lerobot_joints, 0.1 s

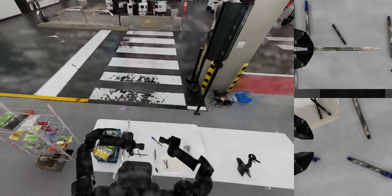R joints -47 -47 67 -102 11 67 58, 453 -275 115, 12 -2 -99, 94 -32 12, 26. L joints -91 28 -114 -105 51 62 -23, 389 101 133, -1 -3 -100, -100 4 1, 6. Camera -56 -59 1377, 70 3 -72, 5 -100 1
{"right_j1.pos": -47.1, "right_j2.pos": -46.7, "right_j3.pos": 66.7, "right_j4.pos": -101.8, "right_j5.pos": 11.2, "right_j6.pos": 67.2, "right_j7.pos": 58.4, "right_grip.pos": 27, "left_j1.pos": -90.5, "left_j2.pos": 27.9, "left_j3.pos": -113.6, "left_j4.pos": -105.0, "left_j5.pos": 51.3, "left_j6.pos": 62.3, "left_j7.pos": -23.3, "left_grip.pos": 7}

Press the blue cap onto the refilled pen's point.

{"right_j1.pos": -50.9, "right_j2.pos": -43.5, "right_j3.pos": 67.4, "right_j4.pos": -88.4, "right_j5.pos": 9.3, "right_j6.pos": 61.1, "right_j7.pos": 62.4, "right_grip.pos": 28, "left_j1.pos": -90.5, "left_j2.pos": 27.9, "left_j3.pos": -113.6, "left_j4.pos": -105.0, "left_j5.pos": 51.3, "left_j6.pos": 62.3, "left_j7.pos": -23.3, "left_grip.pos": 0}
